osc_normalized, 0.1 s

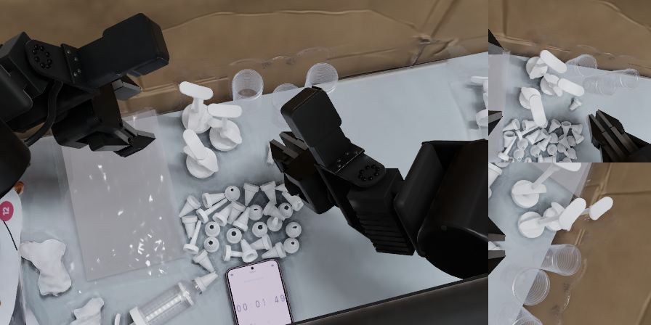R 354 -54 104, 58 31 -75, 45 -89 -2, 9. L 409 119 193, 4 -42 -91, -100 -9 0, 53. Camera 160 45 921, 22 -5 -97, -22 -98 0

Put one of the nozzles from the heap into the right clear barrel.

[0.069, -0.073, 0.083, 0.007, -0.001, 0.017, 0.94, 0.000, 0.000, 0.000, 0.000, 0.000, 0.000, -0.02]
